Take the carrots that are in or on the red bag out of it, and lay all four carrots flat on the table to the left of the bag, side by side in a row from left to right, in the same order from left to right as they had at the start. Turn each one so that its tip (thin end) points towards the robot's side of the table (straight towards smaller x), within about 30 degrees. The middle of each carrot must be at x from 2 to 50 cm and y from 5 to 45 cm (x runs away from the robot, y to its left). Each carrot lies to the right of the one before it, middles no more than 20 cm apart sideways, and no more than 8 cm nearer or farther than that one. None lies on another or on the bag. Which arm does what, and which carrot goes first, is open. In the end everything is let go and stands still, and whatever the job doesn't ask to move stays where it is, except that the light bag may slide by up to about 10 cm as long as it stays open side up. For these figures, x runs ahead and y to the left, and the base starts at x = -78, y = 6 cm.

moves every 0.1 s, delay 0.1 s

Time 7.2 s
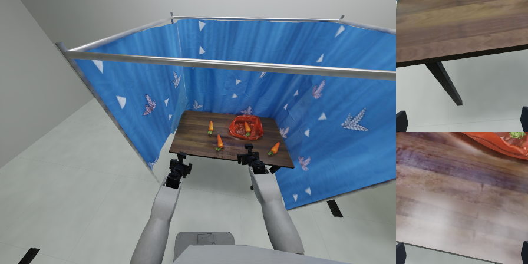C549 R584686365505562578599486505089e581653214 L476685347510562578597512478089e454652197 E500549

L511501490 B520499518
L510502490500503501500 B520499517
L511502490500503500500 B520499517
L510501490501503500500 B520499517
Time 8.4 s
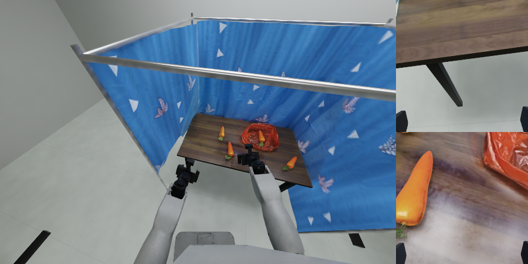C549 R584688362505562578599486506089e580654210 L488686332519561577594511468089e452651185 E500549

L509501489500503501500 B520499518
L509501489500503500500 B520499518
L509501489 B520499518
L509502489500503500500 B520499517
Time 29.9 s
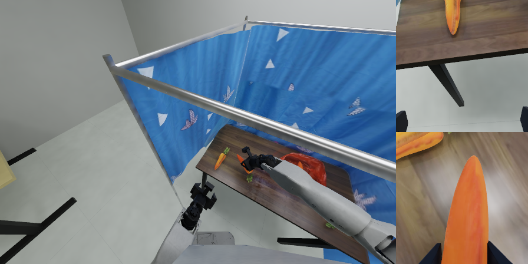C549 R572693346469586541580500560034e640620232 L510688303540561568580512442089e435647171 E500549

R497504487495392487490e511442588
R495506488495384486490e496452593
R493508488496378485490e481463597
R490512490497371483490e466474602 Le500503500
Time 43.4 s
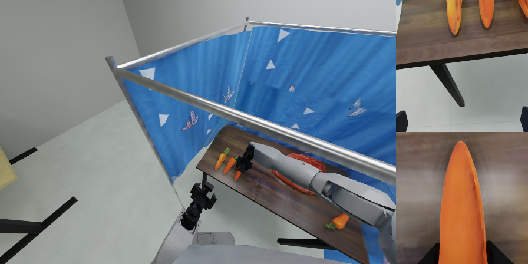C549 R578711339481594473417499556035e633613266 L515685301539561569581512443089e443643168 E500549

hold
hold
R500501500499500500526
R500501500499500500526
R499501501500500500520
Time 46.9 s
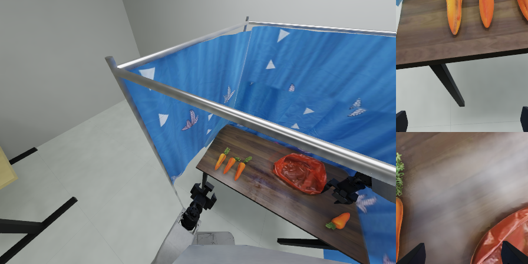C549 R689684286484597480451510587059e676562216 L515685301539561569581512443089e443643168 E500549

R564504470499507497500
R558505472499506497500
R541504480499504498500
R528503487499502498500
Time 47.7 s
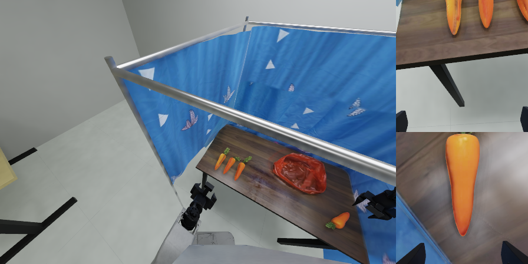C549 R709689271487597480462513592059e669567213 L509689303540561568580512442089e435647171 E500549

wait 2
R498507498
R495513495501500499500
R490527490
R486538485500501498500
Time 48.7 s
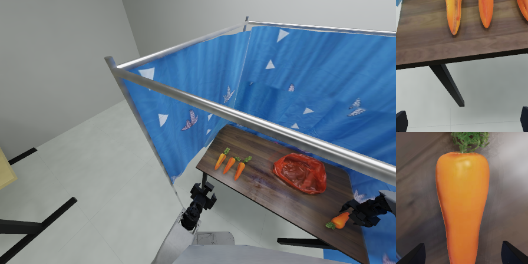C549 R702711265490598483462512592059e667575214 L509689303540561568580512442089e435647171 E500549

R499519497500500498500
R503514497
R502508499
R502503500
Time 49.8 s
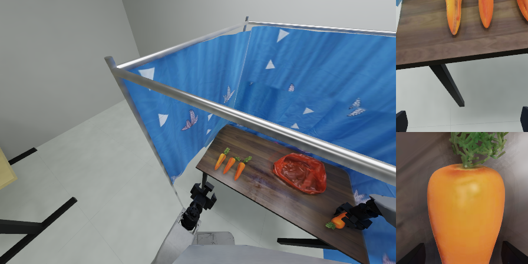C549 R703716264492598483462513592039e666580216 L509689303540561568580512442089e435647171 E500549

R500501500500500500467
R500501501500500500478
R500501500500500500478
R499501500500500500478
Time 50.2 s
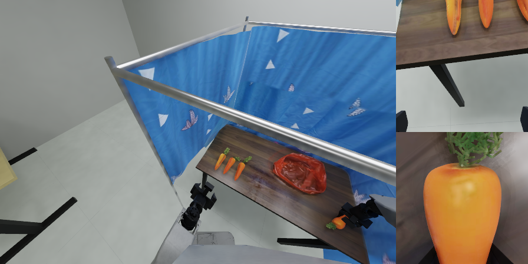C549 R703716264493598483462513592034e666579215 L509689303540561568580512442089e435647171 E500549

R499493500
R500483501
R494465503500504500490
R493448505500508499490
R480443517501516499490
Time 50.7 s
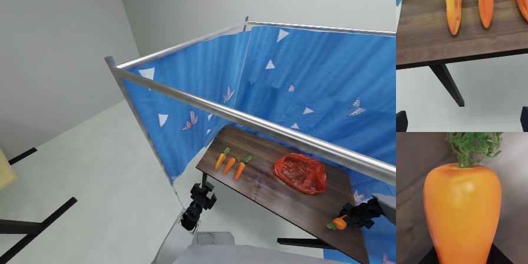C549 R698707264491598482467514593034e668571213 L509689303540561568580512442089e435647171 E500549

R468447525501523499490
R453466529502528500490
R444482530501530501490
R442492529500531501490
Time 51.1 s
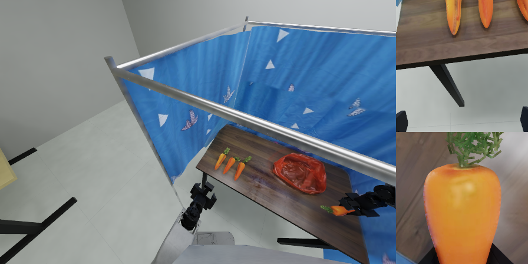C549 R683690276487598488508513599034e670559209 L509689303540561568580512442089e435647171 E500549

R443495530500531501490
R444498530500532501490
R444500532501533501490
R443503531501533501490
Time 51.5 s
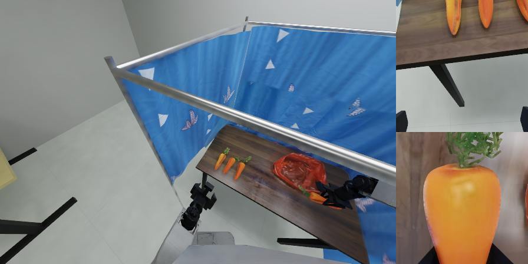C549 R660689289482598497559513579034e669562211 L509689303540561568580512442089e435647171 E500549

R443505529500532501490
R443506529500532501490
R443507530501533501490
R442508529500532502490
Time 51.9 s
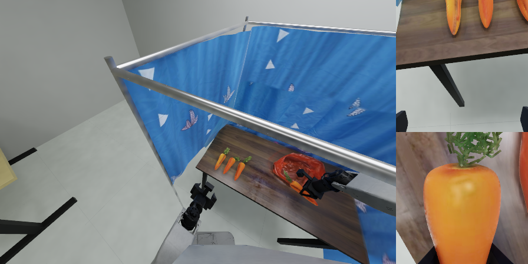C549 R642691299483598506587512548034e668568215 L509689303540561568580512442089e435647171 E500549

R440509529500534502490
R435510531499536502490e488544516
R429511533499538502490e484553519
R422517530498540502490e478562522
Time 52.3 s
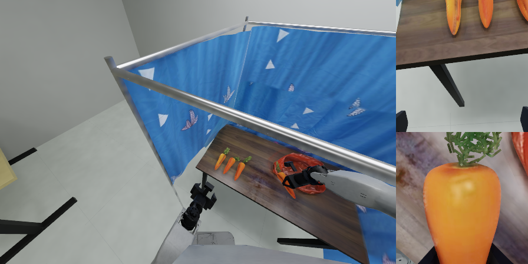C549 R626692313487598516599511511034e665579220 L509689303540561568580512442089e435647171 E500549

R415520530497542503490e471569526
R412527531497542503490e462577530
R412531534497541503490e454582532
R426540528497534503490e452576529
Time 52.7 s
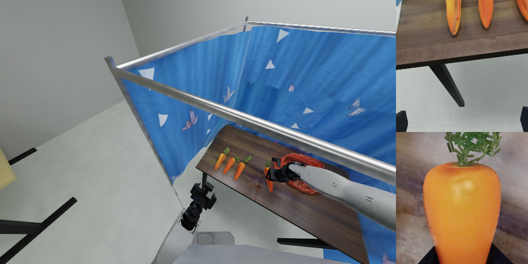C549 R605698322492598520596513475034e658596227 L509689303540561568580512442089e435647171 E500549

R439548523497529502490e452570525
R454547514497521502490e459556519
R466542507497514502490e467542513
R479532503498507501490e478527508
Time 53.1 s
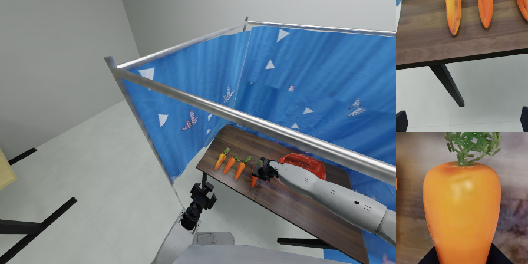C549 R591711329495598520586514452034e648611233 L509689303540561568580512442089e435647171 E500549

R491520500
R502508501
R506503502
R503501502
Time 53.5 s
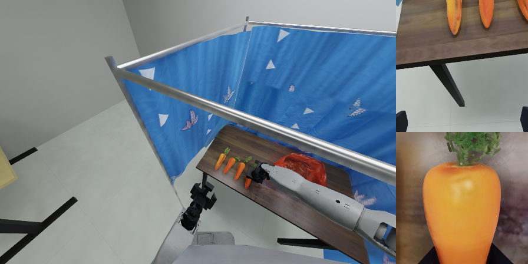C549 R593713327495598518587514452034e650613236 L515685301539561569581512443089e443643168 E500549

R502500502
R502500502
R503501502
R502500501
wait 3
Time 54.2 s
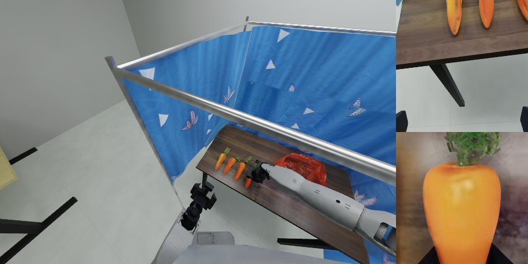C549 R594712328495598519586514452034e651613236 L515685301539561569581512443089e443643168 E500549

hold
hold
R500501500500500500524
R500501500500500501524
R500501500500500500519
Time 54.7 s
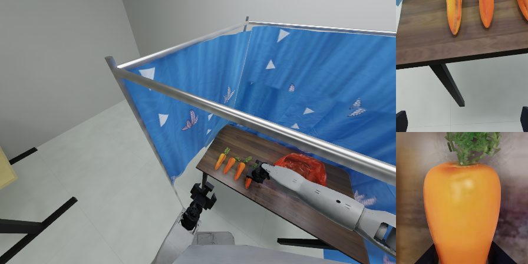C549 R594712328495598519586514452054e651613236 L515685301539561569581512443089e443643168 E500549

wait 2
R499502500
hold
R500493498501500501500
R502484497
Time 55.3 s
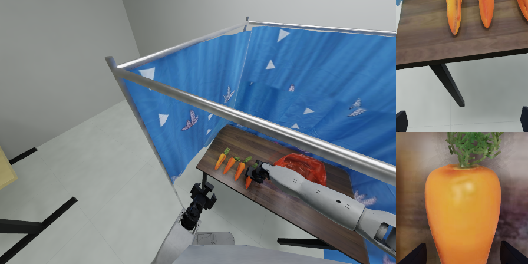C549 R594711328494598520586515452057e653610234 L515685301539561569581512443089e443643168 E500549

R507464493504501501500
R511448491506502501500
R521444488507501501500
R528447488508501501500
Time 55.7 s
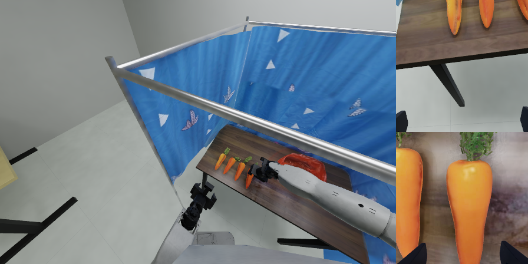C549 R597693326493596528585520452057e660602230 L515685301539561569581512443089e443643168 E500549

R525464490507501502500
R522477491505501501500e517471482
R513491493
R502502494
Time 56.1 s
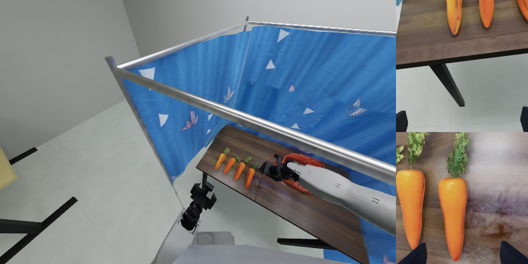C549 R607681325493593536584525452057e668589224 L515685301539561569581512443089e443643168 E500549

R496506494
R496503497
R497502499
R498502499
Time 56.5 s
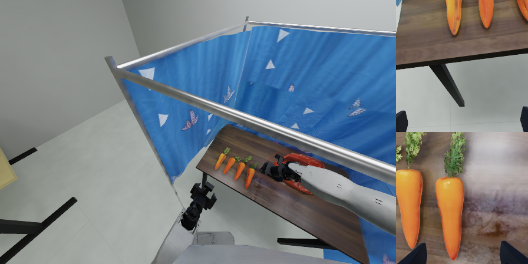C549 R601685324493593535583525451057e661592222 L509689303540561568580512442089e435647171 E500549

R498502499
R499502499
hold
hold
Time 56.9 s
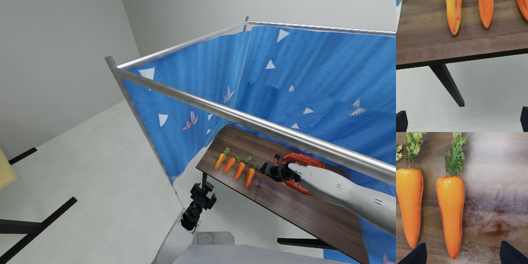C549 R600685324493593535583525451057e661593222 L509689303540561568580512442089e435647171 E500549

hold
hold
hold
hold
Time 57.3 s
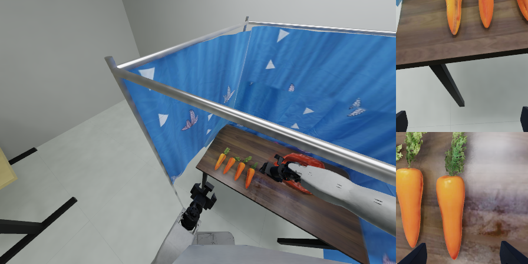C549 R600685324493593535583525451057e661593222 L509689303540561568580512442089e435647171 E500549

hold
hold
hold
hold
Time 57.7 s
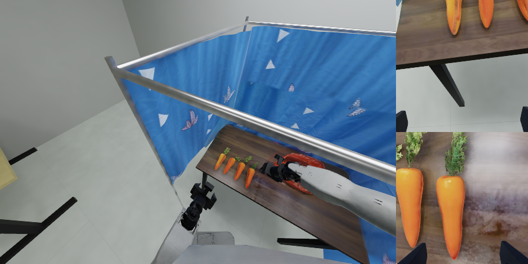C549 R600685324493593535583525451057e661593222 L509689303540561568580512442089e435647171 E500549

done
